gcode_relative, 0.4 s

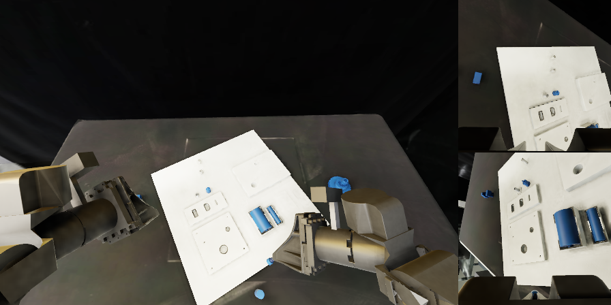R 210 -75 94, 32 69 -65, 20 -72 -67, 5. L 301 190 140, 60 -28 -75, 16 -87 46, 24. Camera 173 26 553, 56 -3 -83, -7 -100 -1

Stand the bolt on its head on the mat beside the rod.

T1 G91 G1 X-26.9 Y-9.1 Z-5.6 A-19.9 B-11.4 C15.4 S0.0
T2 G91 G1 X8.5 Y40.2 Z6.7 A17.7 B-4.1 C-5.3 S25.5
